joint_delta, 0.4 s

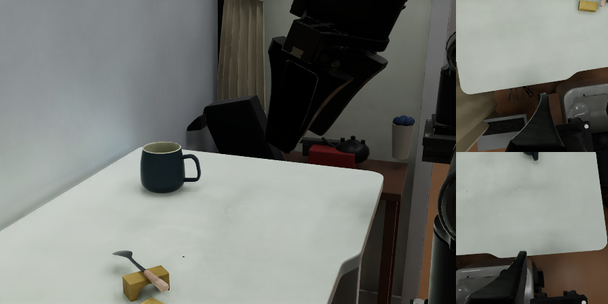R joints -1 41 -32 -2 60 3, 160 -309 326, 44 -4 -90, -7 -100 1, 100. L joints -3 37 -35 3 69 5, 134 306 327, 37 -2 -93, -17 -98 -5, 57. Camera 45 715 439, 32 -90 -31, -94 -33 0

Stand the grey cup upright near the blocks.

R488860447538211457500 L411853398498414685499
